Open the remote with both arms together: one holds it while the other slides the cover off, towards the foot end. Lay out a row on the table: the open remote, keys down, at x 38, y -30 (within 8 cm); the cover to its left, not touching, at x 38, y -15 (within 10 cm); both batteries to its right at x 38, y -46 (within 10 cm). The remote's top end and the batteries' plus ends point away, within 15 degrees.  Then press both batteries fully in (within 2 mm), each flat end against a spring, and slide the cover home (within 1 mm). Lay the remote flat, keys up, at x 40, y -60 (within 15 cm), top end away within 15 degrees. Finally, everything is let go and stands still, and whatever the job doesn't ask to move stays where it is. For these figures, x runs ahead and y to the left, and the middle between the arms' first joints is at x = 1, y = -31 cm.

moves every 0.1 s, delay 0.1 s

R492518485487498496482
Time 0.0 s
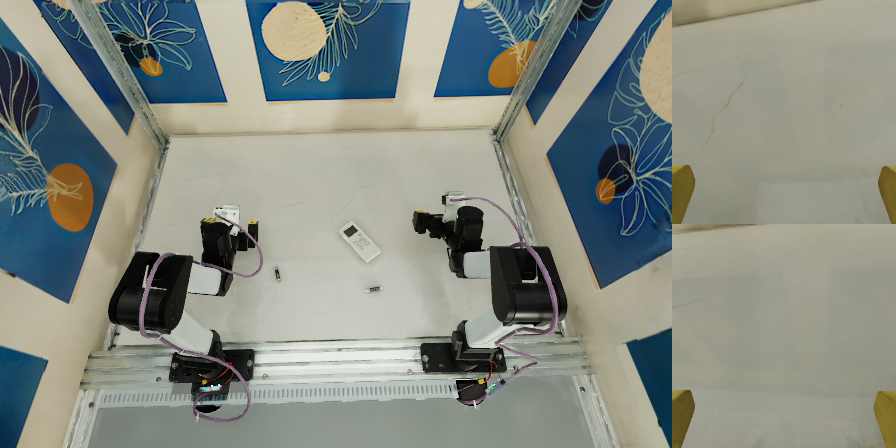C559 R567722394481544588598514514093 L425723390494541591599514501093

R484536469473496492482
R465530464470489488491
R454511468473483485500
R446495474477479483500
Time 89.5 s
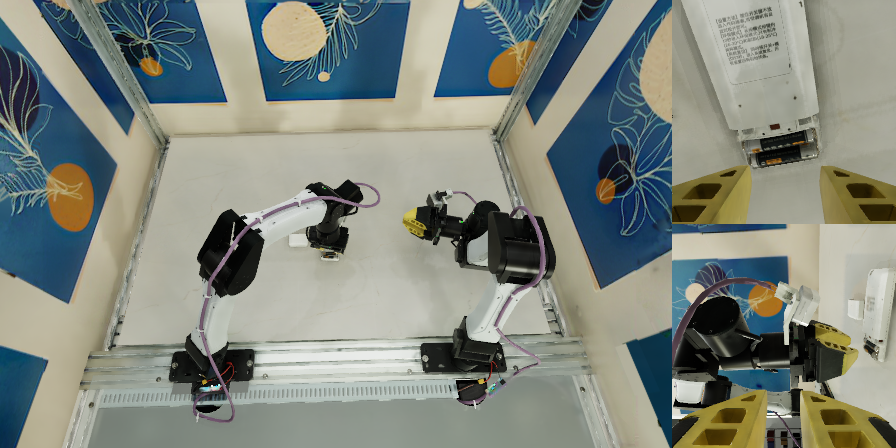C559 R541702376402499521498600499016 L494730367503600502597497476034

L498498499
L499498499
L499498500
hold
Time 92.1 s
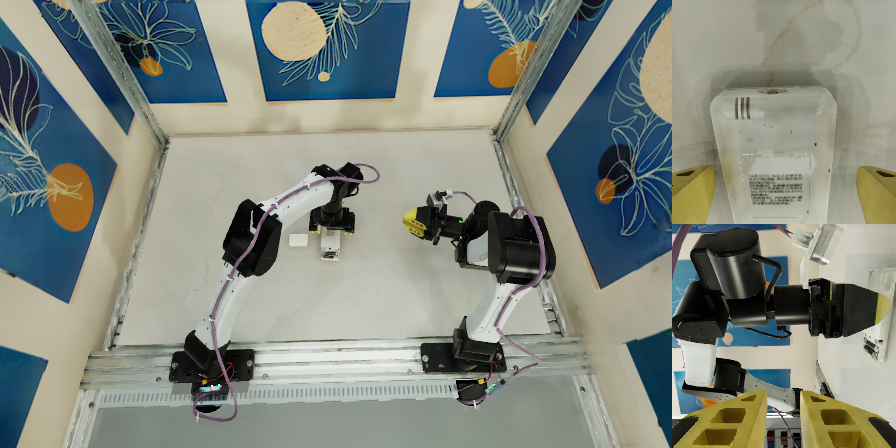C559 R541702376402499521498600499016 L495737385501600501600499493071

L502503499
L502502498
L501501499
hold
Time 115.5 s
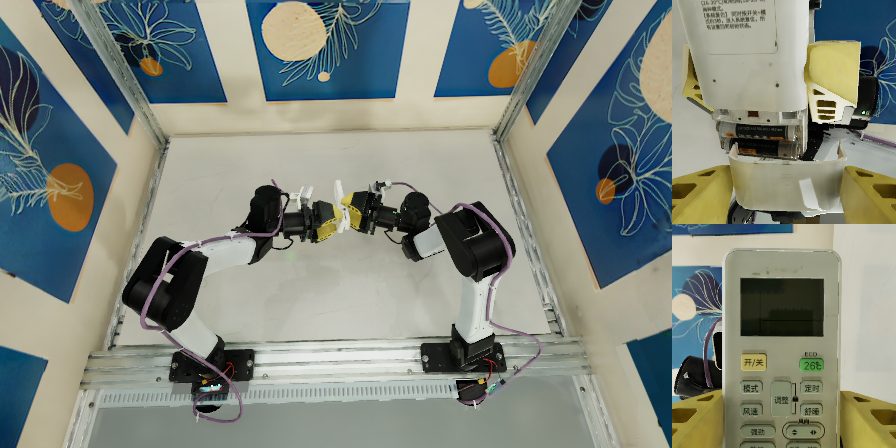C559 R501700384403497525497600502054 L502697371597520516520402502053

L504510508498496500490
L503512508498496500490
L503515508498496500490
L503516507498496500490
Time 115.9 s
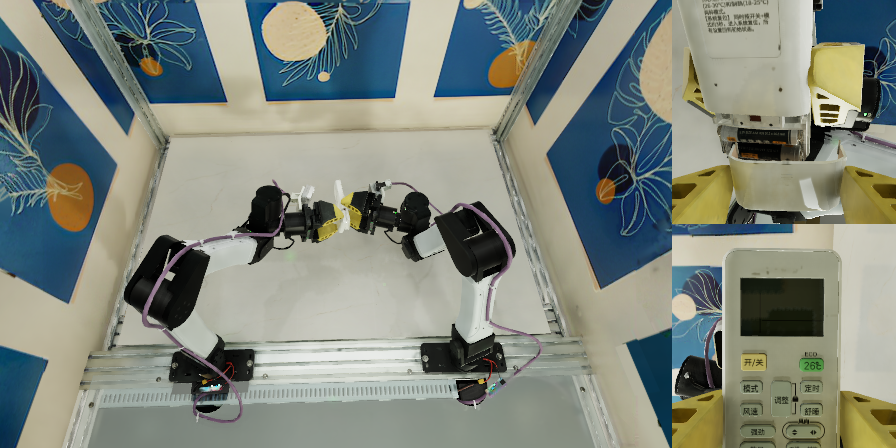C559 R501700384403497525497600502054 L502698371597520516520402502053

L502514506498496500490
L502513505497496500490
L502513505497496501490
L501514505497496501490
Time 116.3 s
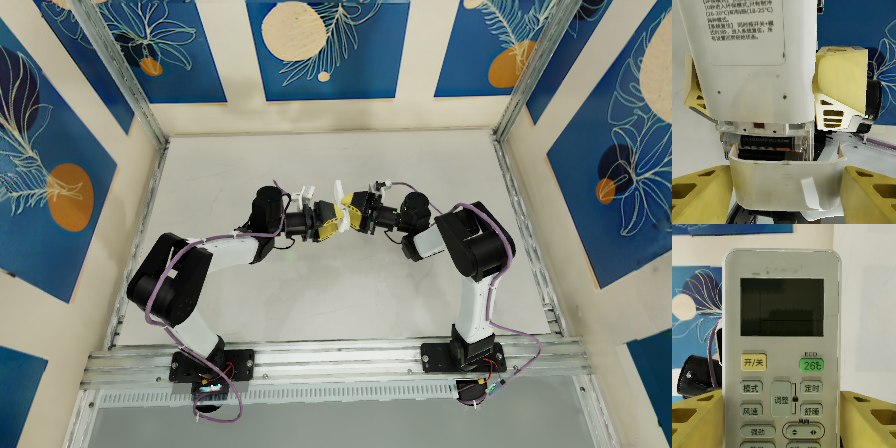C559 R501700384403497525497600502054 L502698372597519517519402501053

L501514504497496501490
L502514504496496501490
L501512503497497501490
L500509501498498501490
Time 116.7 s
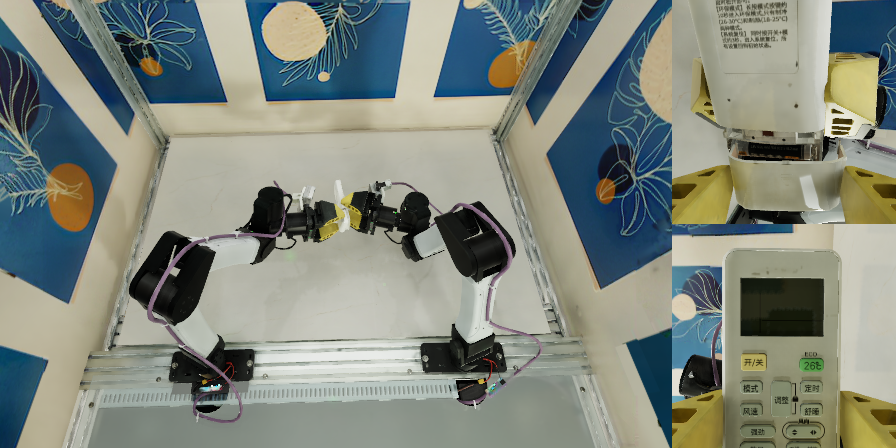C559 R501700384403497525497600502054 L503700373596520518520402503053

L499506500
L499504499
L499503499
L500502499
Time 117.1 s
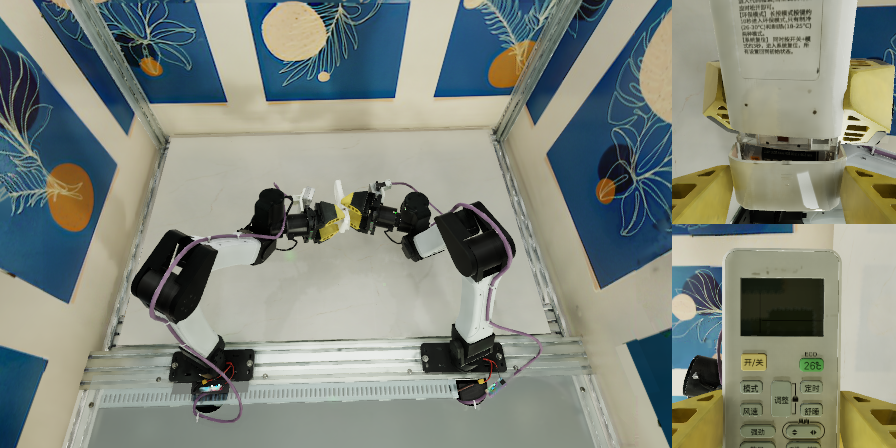C559 R501700384403497525497600502054 L503701373596521520520402504053

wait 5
L502501499500500496490
L504502498501500493490
L505502499501500490490
L505502499501501490490
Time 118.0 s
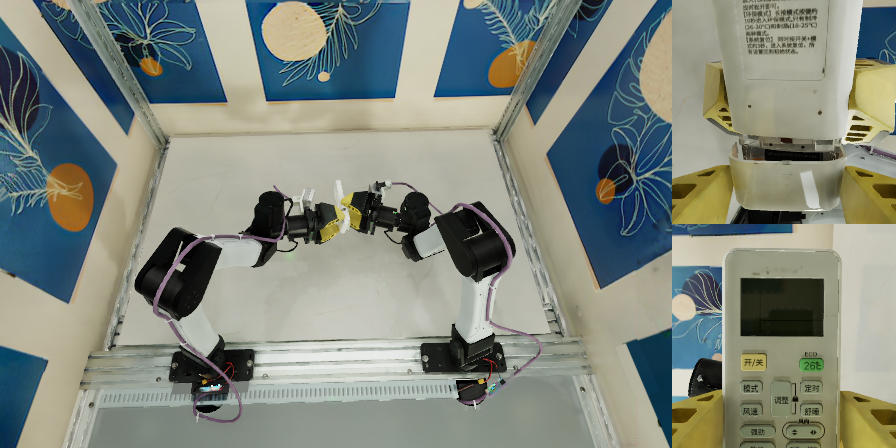C559 R501701384403497525497600501054 L503702374597516520516401503053

L504501499500501491490
L503500499500501492490
L502499498499501494490
L502498498499501496490
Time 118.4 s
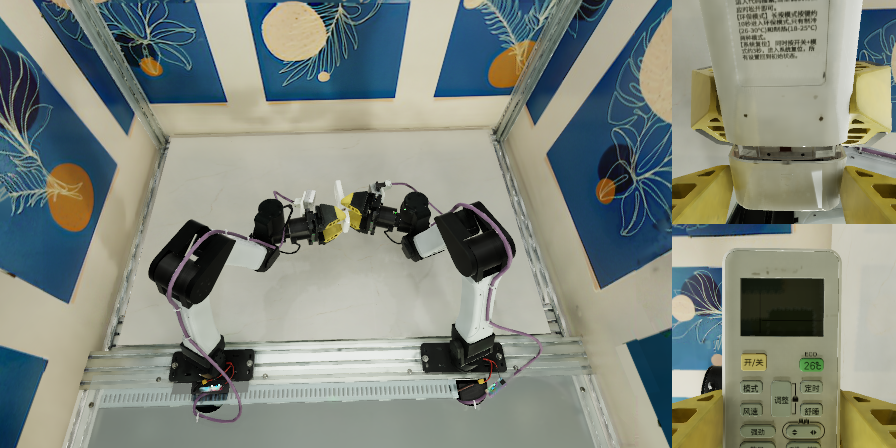C559 R501701384403497525497600501054 L505702374597507521507400500053

L501497500499503497490
L500495502499505497490
L499495505500506497490
L500495506500507497490
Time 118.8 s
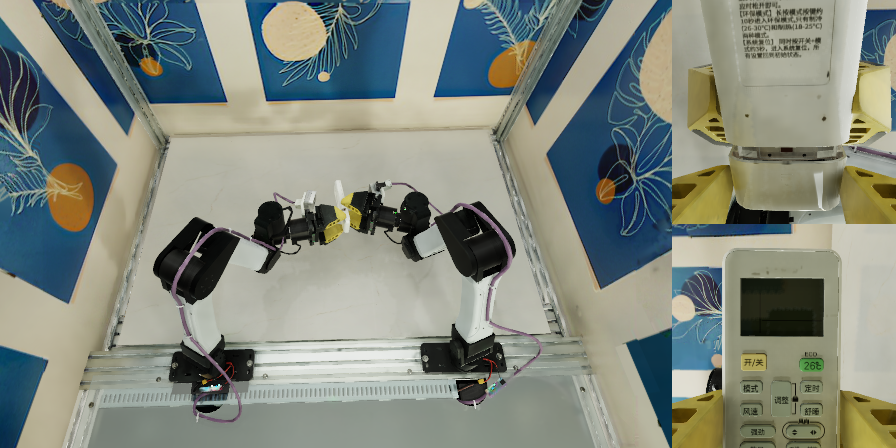C559 R501701384403497525497600501054 L505702374598504520504400501053

L499495509500504497490
L498495511500502497490
L498495513500499499490
L498494515500497500490
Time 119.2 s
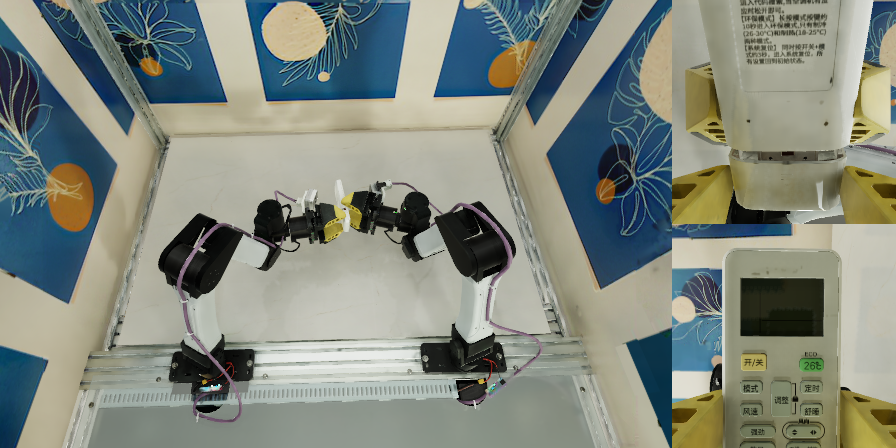C559 R501701384403497526497600501054 L505702375599502516502400501053

L498494515500496501490
L498495516500494502490
L498495515500494501490
R499500498 L498495515500494500490
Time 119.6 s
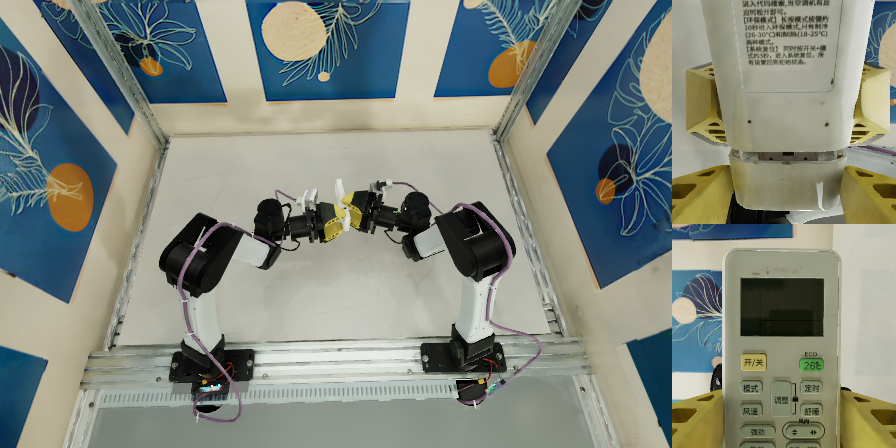C559 R501701385404497527497600502054 L505702375599502516502400501053

R499500498 L498495515500493501490
R499500498 L498495515500493502490
R499500498 L498495514500494501490
R499500498 L498496513500495500490
R499500497 L498496508501496500490
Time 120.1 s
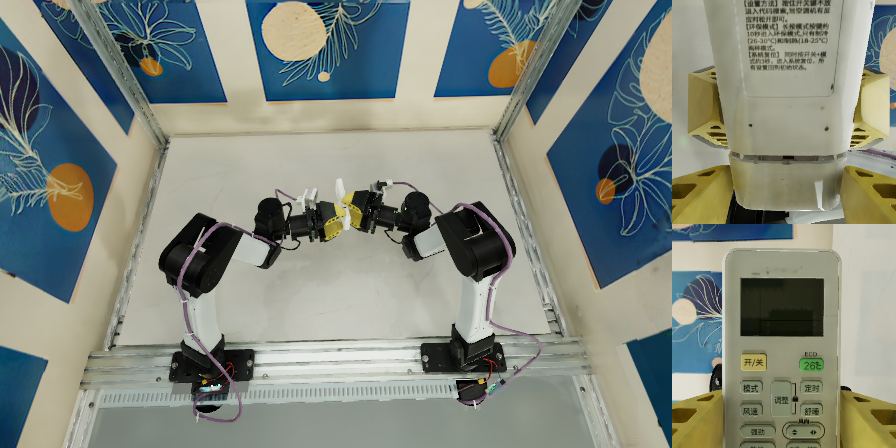C559 R502700385404497527497600502054 L505702376599502517502400502053

R498500497 L498496504501498500490
R498500496 L498496501
R498500497 L499496499501499501490
R499500497 L499496499
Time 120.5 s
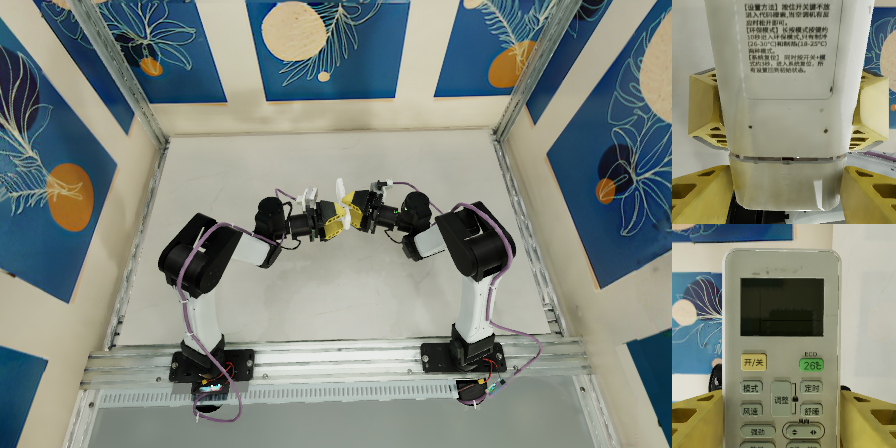C559 R502701385404497527497600502054 L505702376598503517503400502053

R499500497 L499496499
R499500498 L499497499
L499497499
L499497499
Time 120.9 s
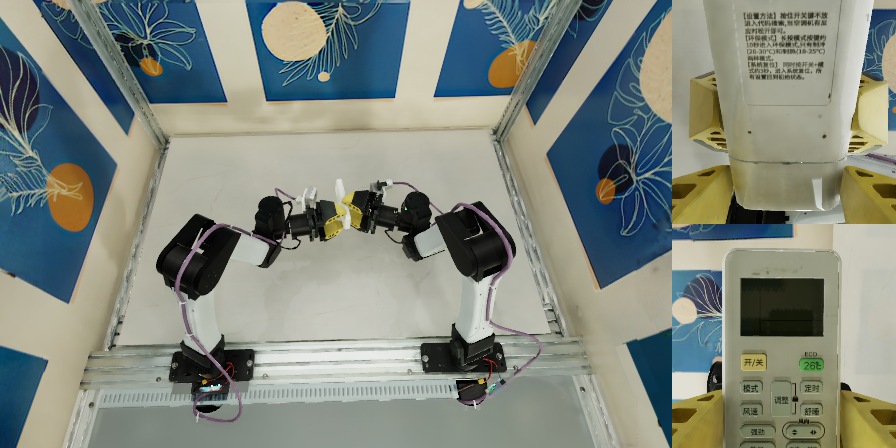C559 R502700385404497526497600501054 L505702376598504518504400503053

L499497499
L499498499
L499498499
L499498499
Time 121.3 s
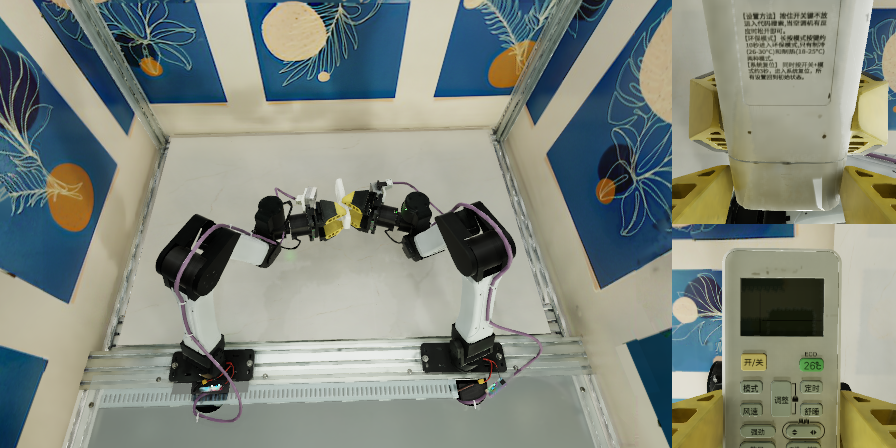C559 R501700384404496526497600502054 L505701376598504518504400502053

L499498499
L499498499
L499498499
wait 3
L500499500501501499518
L500499499501501499518
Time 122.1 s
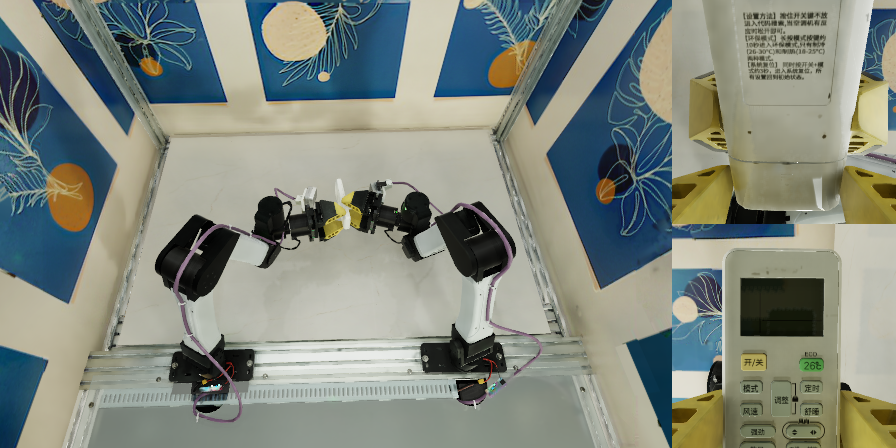C559 R501700384404496526497600502054 L505701376598504518504400502053

L500498499501501499516
R503501505499503499490 L501500496
R504501506499504499490 L502500496
R504501506499504499490 L502501496
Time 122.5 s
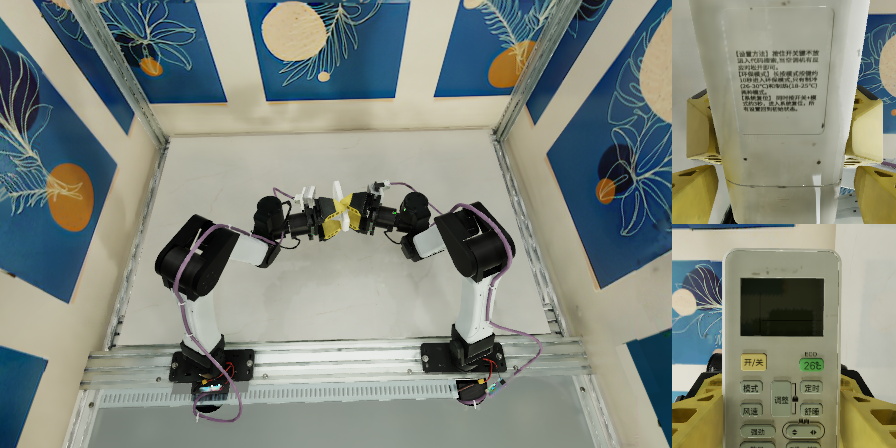C559 R500700383403496523497600502054 L504701377598503521503400501069

R504503506499503499490 L489512490491504503500
R503503506499503499490 L476522485484505506500
R514530500485503487490 L459534483477501513500
R524557494471503476490 L451541481474497518500
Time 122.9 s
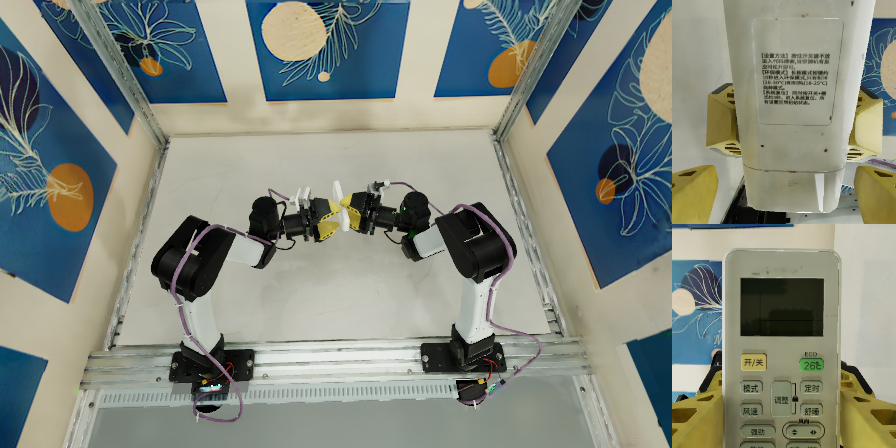C559 R500701383403498523498600501054 L499703377597506522505400506069

R539558492474504467490 L448537478477495524500
R548552491482505463490 L448535475481495529500
R555539496495503460490 L446520482492495531500
R557526502505500457490 L444507490502495532500
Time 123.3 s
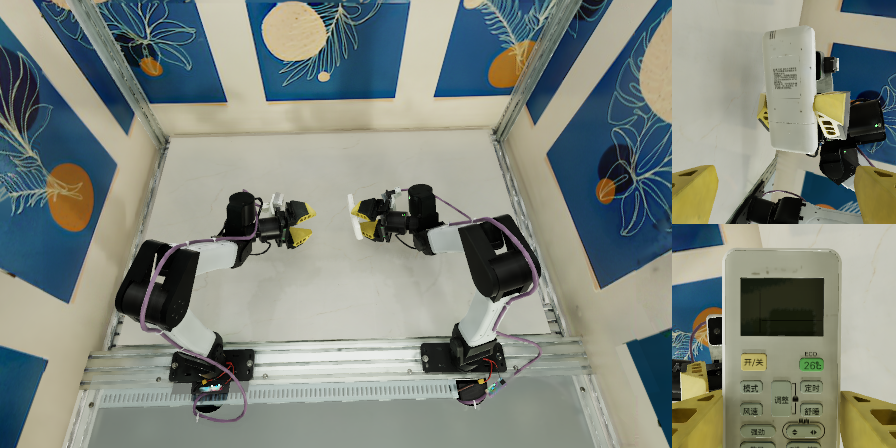C559 R511712382408530527526595483054 L482706375591528529522405520069

R560522506510498454490 L453496500508497527500
R562523506510497452490 L464491502510499522500
R564525504508497451490 L481501496504502515500
R565524505507498451490 L492508492499503510500
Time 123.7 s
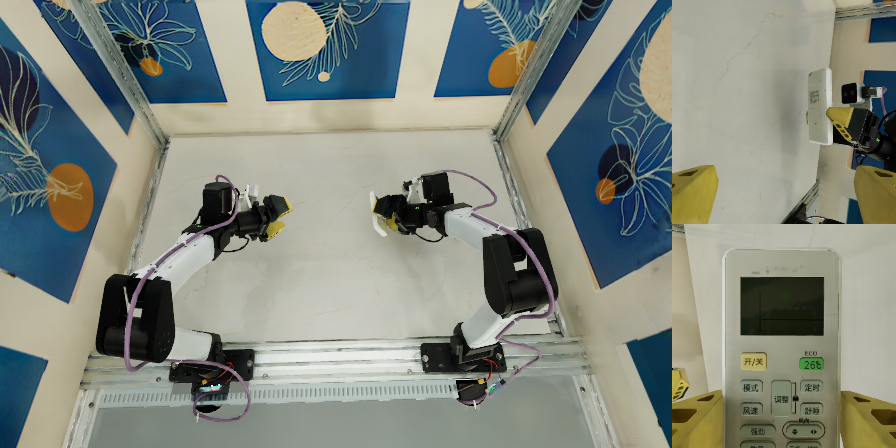C559 R528715386428561534563578494054 L467701378580544541543410512069

R566520507506500452490 L498509492497503506500
R567516510506501452490 L500504494497502503500
R565511515508503454490 L501501495498502502500
R563507520509503456490 L501500496498502502500
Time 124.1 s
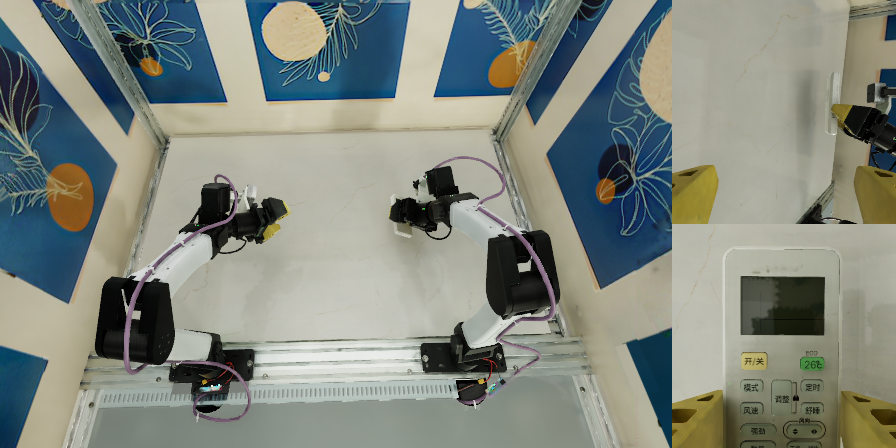C559 R545722388461584539591542500054 L466703377578548540548413512069

R550511518508502464490 L501499496
R538517517507500471490 L501499498
R526529510502500480490 L501500498
R518543502498501487490
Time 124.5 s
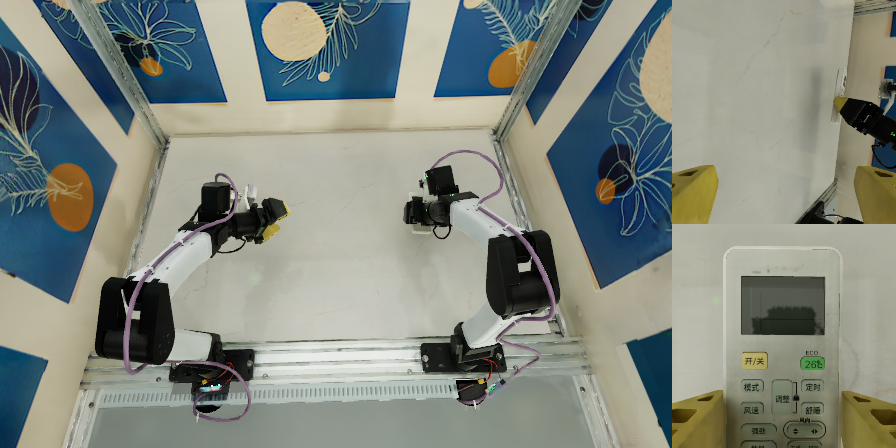C559 R557724391489588546599511503054 L466703376577550539549414512069

R513546495494502492490
R509539494494502494490
R506523500498502496490
R505514504500502497490
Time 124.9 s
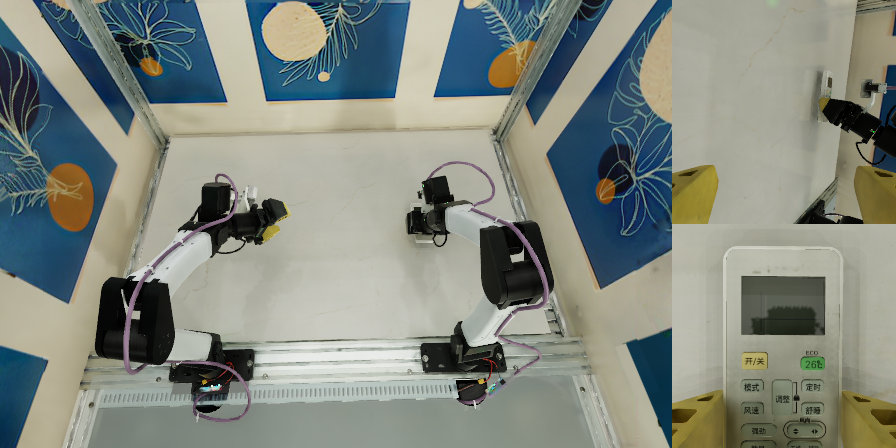C559 R560734389495591542600504504054 L465703376577550538550414513069

R504511503500502498490
R504511502499502498490
R504512500498502498490
R504512500497502498490
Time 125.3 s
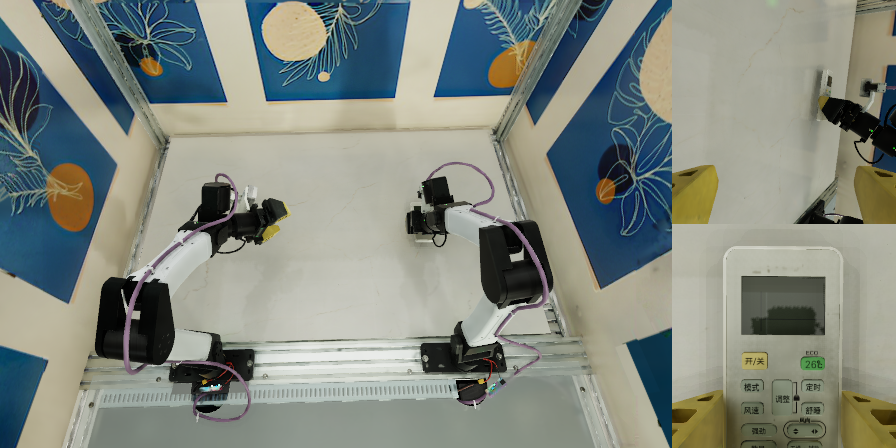C559 R560734390495590544600503504054 L465703376577550538550414513069

R504511499498502498490
R503507499
R502502500
hold
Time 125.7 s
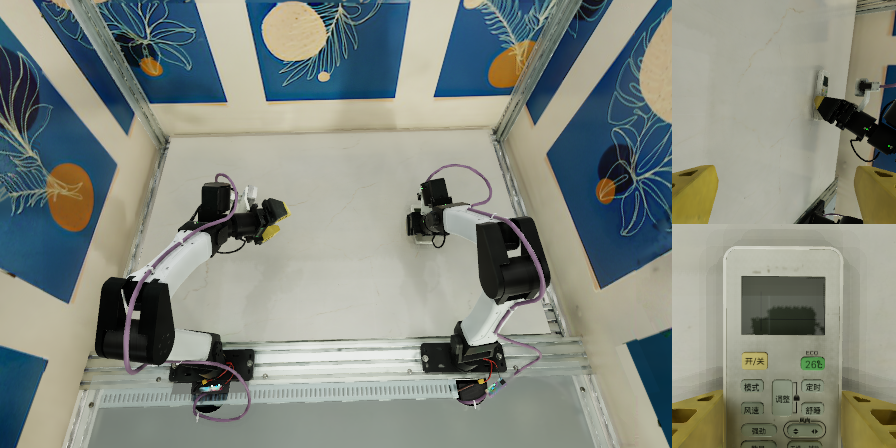C559 R561737390498591542600501503054 L465703376577550538550414513069

hold
hold
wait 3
R500501500499501500521
R500501500499501500521
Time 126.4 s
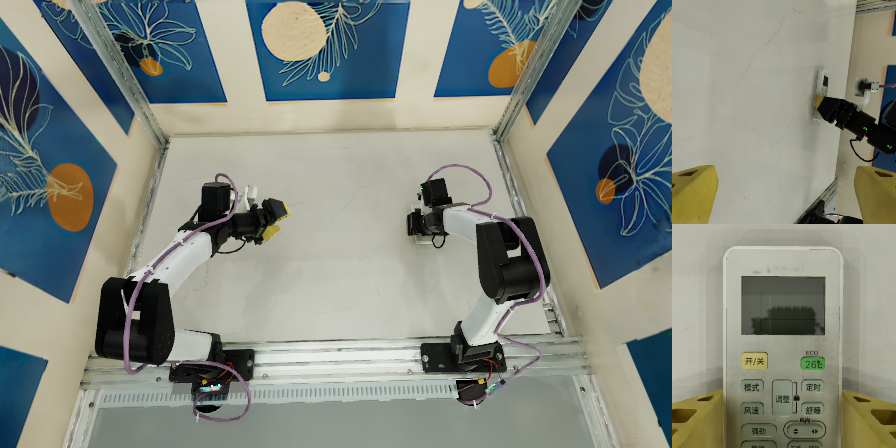C559 R561737390498590543600501503054 L465703376577550538550414513069

R500501500499500500518
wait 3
R501491490496500500500
R503483480492500499500
R502469481493500499500
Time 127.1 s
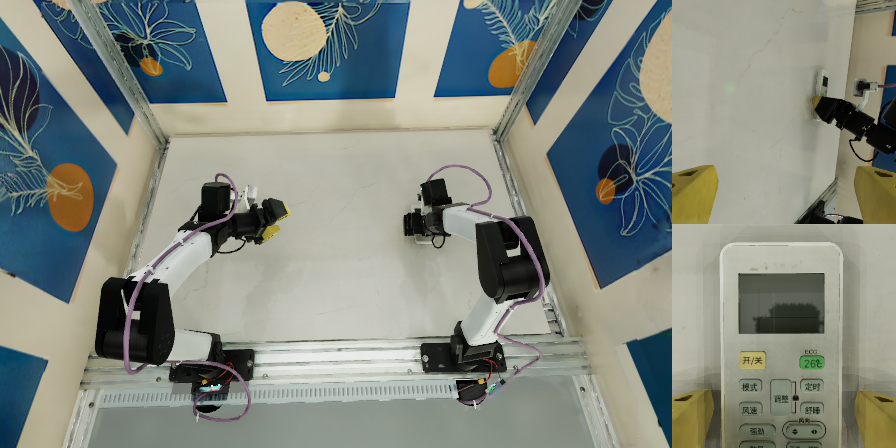C559 R562738389498591541600501502073 L466703376577550539550414512069

R501454485497500500500
R498445498504500501500
R497446503507500502500
R497463501505500501500
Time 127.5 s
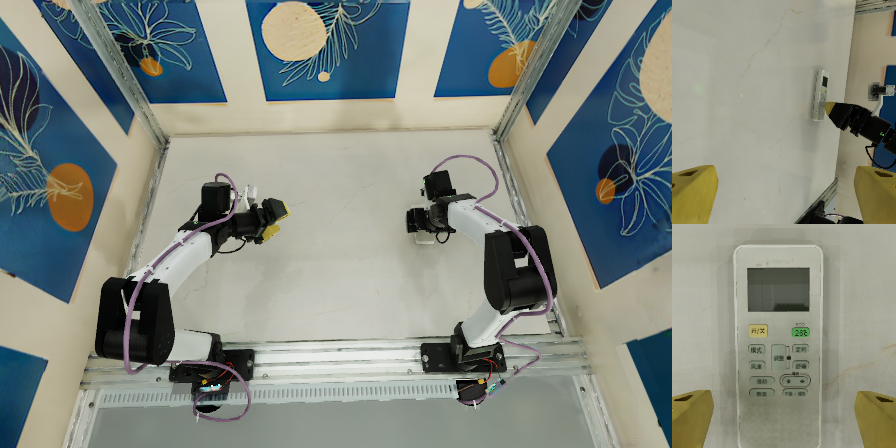C559 R562727387499592539600501502073 L466703376577550539550414512069

R498479497
R498487495
R498488496
R498487498
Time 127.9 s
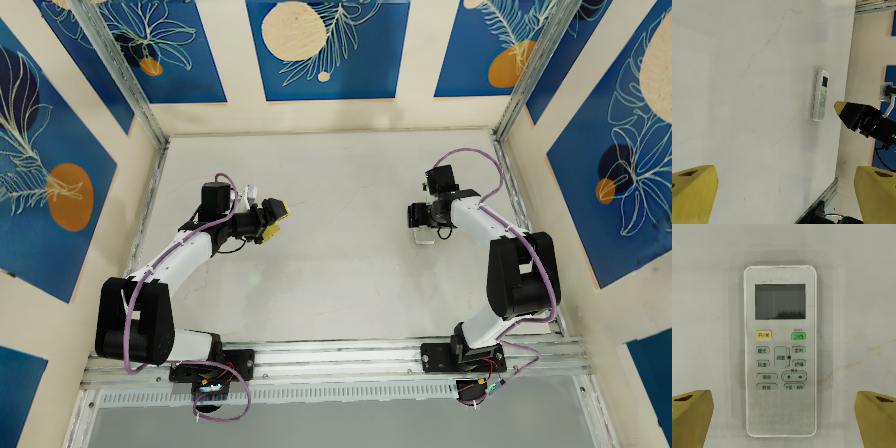C559 R562723387499591540600501501073 L466703376577550539550414512069

R498487499
R498487500
R499489501
R499494502
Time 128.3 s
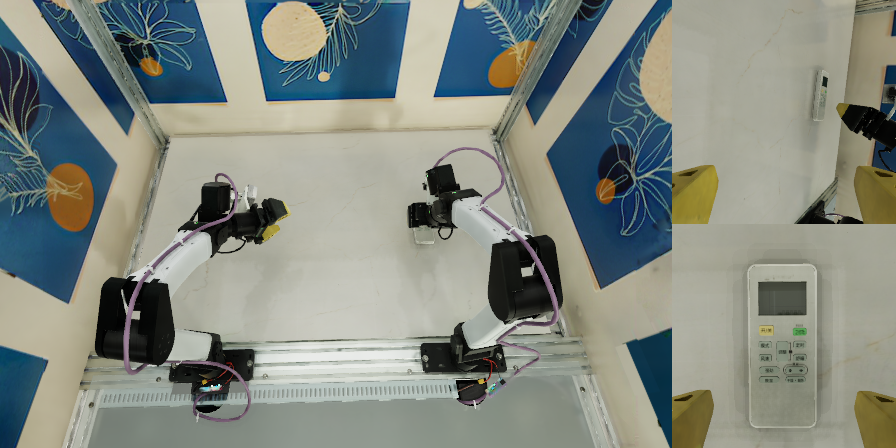C559 R562721387498591541600501502073 L466703376577550539549414512069

hold
hold
hold
hold
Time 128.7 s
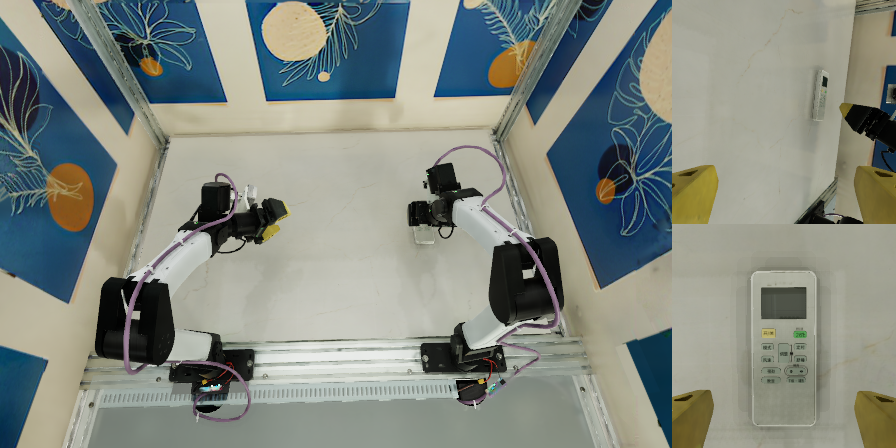C559 R561720387498591542600501502073 L466703376577550539549414512069

hold
hold
hold
hold
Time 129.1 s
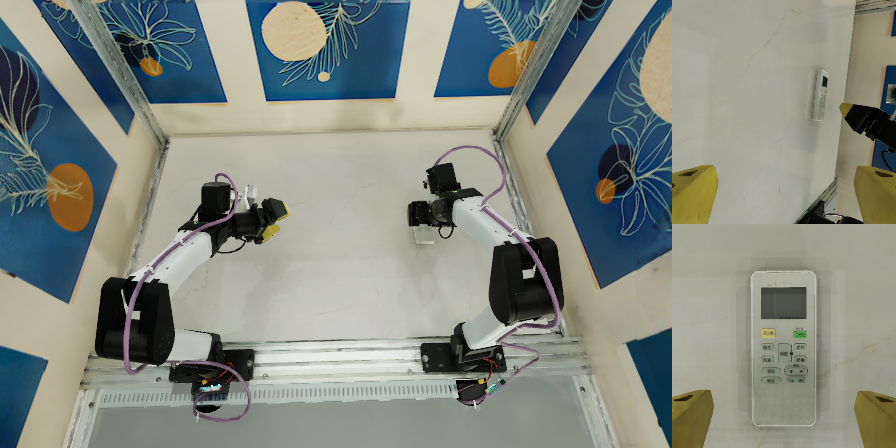C559 R561720387498591542600501502073 L466703376577550539549414512069

hold
hold
hold
hold
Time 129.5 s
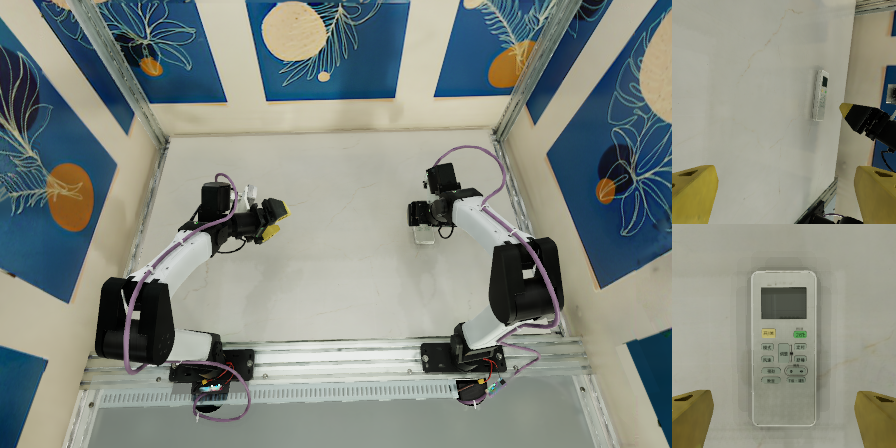C559 R561720387498591542600501502073 L466703376577550539549414512069

hold
hold
hold
hold
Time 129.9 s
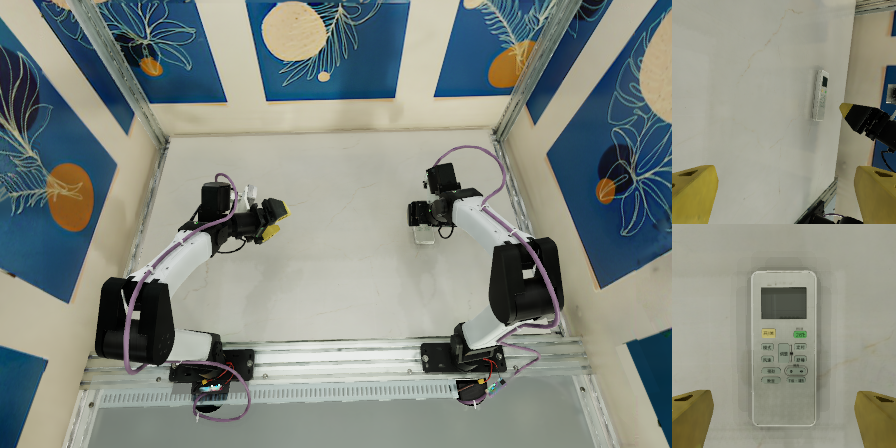C559 R561720387498591542600501502073 L466703376577550539549414512069

done
